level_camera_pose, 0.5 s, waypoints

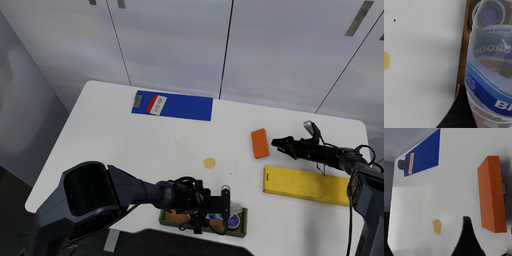R 304 868 457, -68 54 49, 62 78 0, 45. L 36 846 227, 24 96 14, -3 15 -99, 54. Camera 958, 0 85 52, 100 0 0
R576717364432554549562578500045 L509712307524596514497515401054

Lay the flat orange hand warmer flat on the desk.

R576717364432554549562578500046 L504719307484598510487508401044
